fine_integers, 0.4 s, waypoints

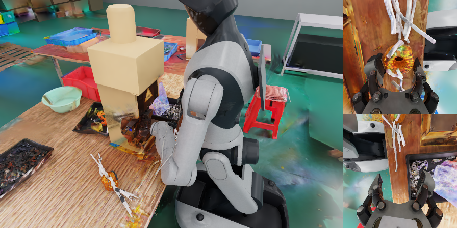R 195 -223 147, 5 52 -85, 100 -8 1, 99. L 201 25 20, -2 -47 -88, -100 4 0, 75. Camera -109 819 951, 28 -73 -63, -93 -37 1
19457,-22343,14651,-19887,-18480,-5700,9905,20057,2513,2048,19091,-19828,4729,7513

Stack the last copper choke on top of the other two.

19436,-22356,14637,-19893,-18498,-5675,9854,19815,2369,3140,19110,-19828,4728,3382
